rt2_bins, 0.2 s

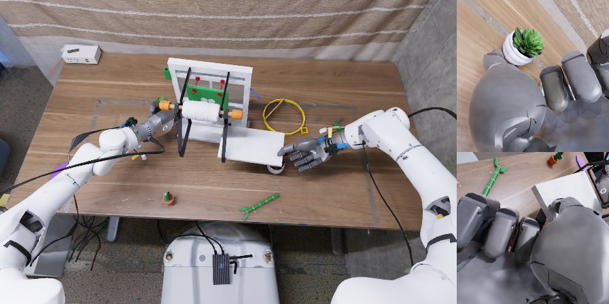R 471 -193 144, -25 97 -5, 2 6 100, 6, tips -31 -157 227, -28 -169 228, -14 -149 135, 6 -152 126, 27 -155 120. L 686 219 55, 89 29 -37, 31 -95 0, 77, tips -52 125 235, -54 212 234, -9 138 133, 10 140 129, 36 142 125. Camera 72 -47 947, 45 1 -89, 2 -100 0

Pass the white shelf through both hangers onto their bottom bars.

0 129 134 128 128 128 128 255 128 128 128 128 128 128 128 128 128 128 128 128 128 128 128 128 128 128 128 128 128 40 128 128 128 128 128 128 128 128 128 128 128 128 128 128 128
